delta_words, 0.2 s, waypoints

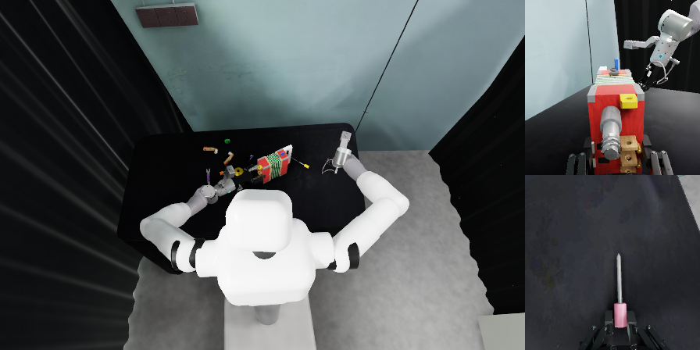R 374 1265 757, 13 90 41, 96 0 -29, 16. L -13 1186 671, 89 0 46, 46 0 -89, 60. Camera 1278, 0 88 48, 100 0 0

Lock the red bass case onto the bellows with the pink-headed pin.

R down 1 tipaway 0 close 16 L right 0 close 41
